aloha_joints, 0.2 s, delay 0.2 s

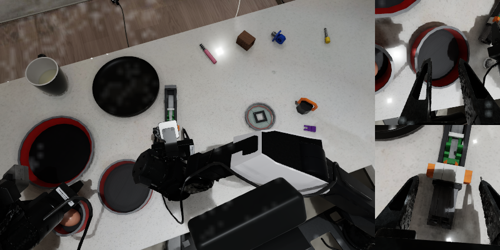R joints 58 134 -92 3 -64 47, 384 11 47, 78 -21 -59, -27 -96 -1, 63. L joints -7 78 -53 16 -15 -23, 327 251 152, 44 -38 -81, 11 -88 47, 27. Camera 186 51 718, 29 -13 -95, -41 -91 0
[-0.117, 1.361, -0.928, 0.284, -0.266, -0.399, 0.27, 1.020, 2.335, -1.613, 0.044, -1.119, 0.826, 0.63]

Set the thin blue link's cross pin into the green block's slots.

[0.093, 1.462, -1.074, 0.555, -0.369, -0.436, 0.28, 1.042, 2.322, -1.630, 0.104, -1.133, 0.866, 0.63]
